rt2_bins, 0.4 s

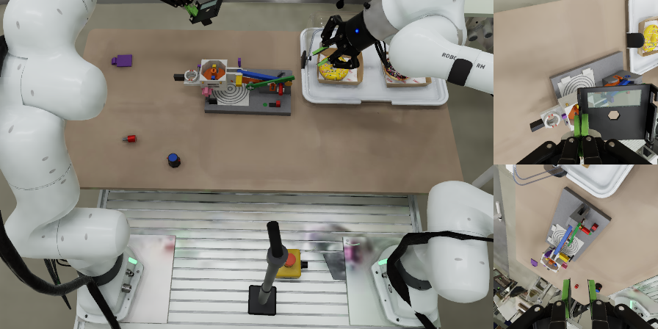R 448 -148 273, 15 55 -82, -82 -40 -41, 25. L 630 193 242, -15 -47 -87, -14 -86 49, 4. Camera -208 25 1051, 42 1 -91, 2 -100 0

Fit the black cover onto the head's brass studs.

0 137 147 143 165 151 113 182 104 91 140 96 129 139 254
